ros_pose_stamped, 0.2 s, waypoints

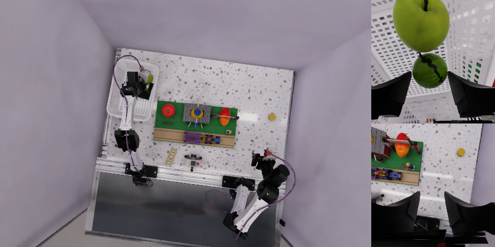R 207 -337 236, 74 12 -66, 15 -99 -1, 56. L 481 357 60, 31 -8 -95, -25 -97 0, 87. Camera 274 52 1429, 4 1 -100, 13 -99 -1
right_pose: {position: {x: 0.2070, y: -0.3367, z: 0.2359}, orientation: {x: -0.909, y: -0.067, z: -0.410, w: 0.037}}
right_gripper: {position: 0.0559}
left_pose: {position: {x: 0.4809, y: 0.3575, z: 0.0596}, orientation: {x: 0.979, y: -0.123, z: 0.162, w: 0.021}}
left_gripper: {position: 0.0868}

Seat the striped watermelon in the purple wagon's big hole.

right_pose: {position: {x: 0.2069, y: -0.3363, z: 0.2365}, orientation: {x: -0.910, y: -0.065, z: -0.408, w: 0.039}}
right_gripper: {position: 0.0557}
left_pose: {position: {x: 0.4843, y: 0.3561, z: 0.0507}, orientation: {x: 0.979, y: -0.121, z: 0.161, w: 0.019}}
